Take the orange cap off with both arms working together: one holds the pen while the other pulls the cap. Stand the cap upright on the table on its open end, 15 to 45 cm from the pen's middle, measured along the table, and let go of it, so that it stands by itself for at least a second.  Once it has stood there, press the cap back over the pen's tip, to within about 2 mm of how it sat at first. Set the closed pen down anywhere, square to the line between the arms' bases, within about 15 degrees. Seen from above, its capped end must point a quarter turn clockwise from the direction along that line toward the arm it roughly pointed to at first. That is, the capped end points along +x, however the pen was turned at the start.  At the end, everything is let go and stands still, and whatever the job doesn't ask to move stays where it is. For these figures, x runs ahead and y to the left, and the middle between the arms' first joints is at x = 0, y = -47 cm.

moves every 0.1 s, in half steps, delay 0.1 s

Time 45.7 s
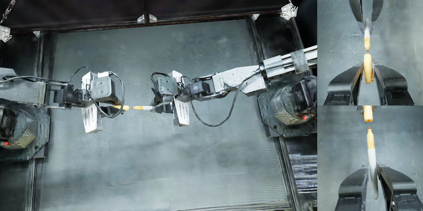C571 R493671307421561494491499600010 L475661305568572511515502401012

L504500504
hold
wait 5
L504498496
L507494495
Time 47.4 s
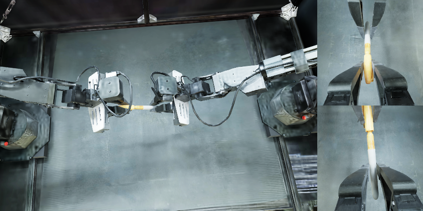C571 R493671307421561494491499600010 L479663305568572512516502401012

L512502497
L512502497
L514502499
L512502499
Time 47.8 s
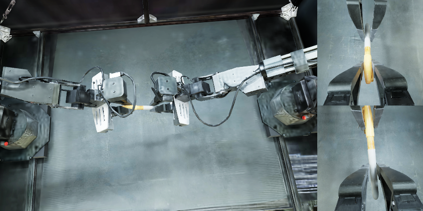C571 R493671307421561494491499600010 L481664306568572512515502401012

L512502499
L514502499
L512500499
L512502499
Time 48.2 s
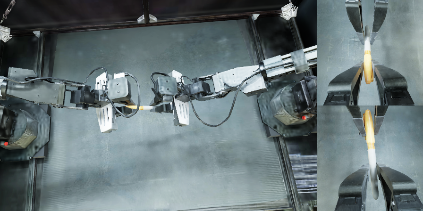C571 R493671307421561494491498600010 L484665306568572512515502401012

L514502499
L512502499
L512502499
R498496500 L516502502
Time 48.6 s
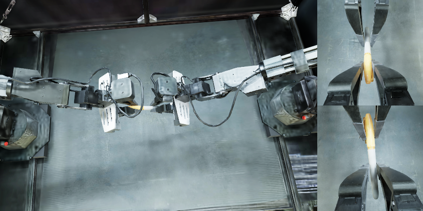C571 R493671307422562494491498600010 L485666306568573512515502401012

R496494500 L516500500
R494492501 L516498500
R492490499 L518500500
R492486499 L518498502
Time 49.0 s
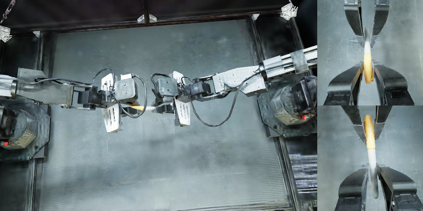C571 R494673307423563494491498600010 L486668306567574512515502401012

R490482499497500506490 L500500500500500500490
R486480499497500508490 L500500500
R486478499497500508490
R486480499499500508490
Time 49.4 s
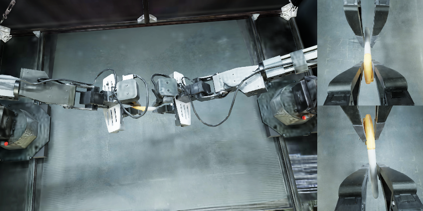C571 R495673307423564494491499600010 L487668306567574512515502401012

R486478499499500508490
R486478497499500508490
R486480499499500508490 L498498500500500500525
R486478499499500508490 L496494500500500500525
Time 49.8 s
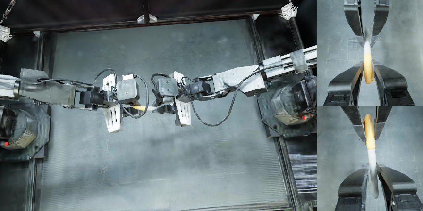C571 R494673307423563494491499600010 L487668306567574512516502401017

R488482499497500506490 L494494499500500500525
R494488499 L492494499500500498509
R494488499 L482488496
R494488499 L470482495
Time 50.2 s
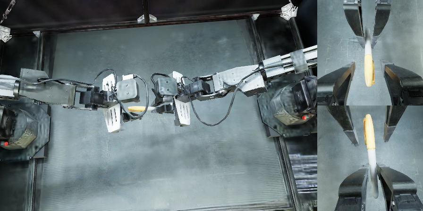C571 R494672307422562493491500600010 L486667306567574512516502401042

R494488499 L458482494
R494488499 L451482491
R494492499500502502490 L443480488
R494494497498502500490 L439474486
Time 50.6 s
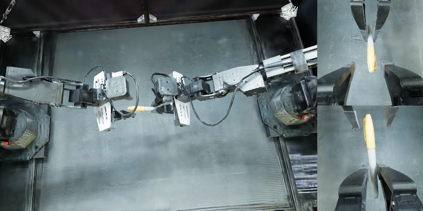C571 R494672307422562493492500600010 L479663307567573513517502401042

R494506495493508493490 L443474484
R495520489487514485490 L449474485
R496530483484518478490 L455476487
R498536482483520474490 L457478488
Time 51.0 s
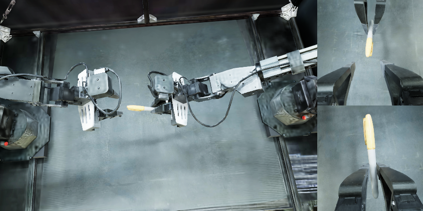C571 R493676306427568495501509600010 L472657306568572513517501402042

R500534484482524476490 L459482490
R501536486483526474490 L461482488
R501534486486526477490 L465482488
R503532488486528477490 L467484491
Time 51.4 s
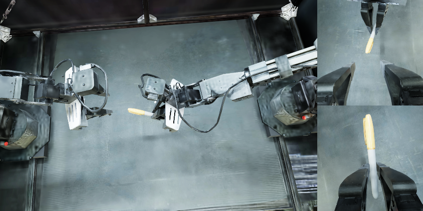C571 R494683305438579498521519596010 L466653305568573513518501402042

R505532488488530477490 L473488491
R505530492490532477490 L477488490
R505530494494532477490 L483492488
R504526496496532479490 L487494491
